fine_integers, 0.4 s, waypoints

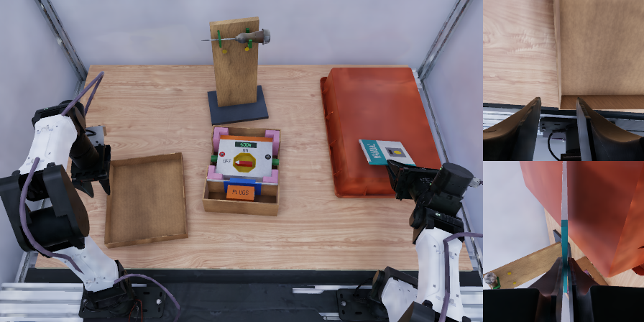R 296 -347 156, 87 -6 -50, -49 4 -87, 4. L 256 386 99, 0 -1 -100, 15 -99 1, 36. Camera -164 10 947, 51 2 -86, 1 -100 -1
29613,-34741,15597,-15297,16460,-9513,435,25646,38577,9887,31223,2354,-43,3633

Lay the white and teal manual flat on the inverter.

32245,-24193,19535,-18612,11857,-6805,0,25637,38586,9893,31218,2364,-40,3618
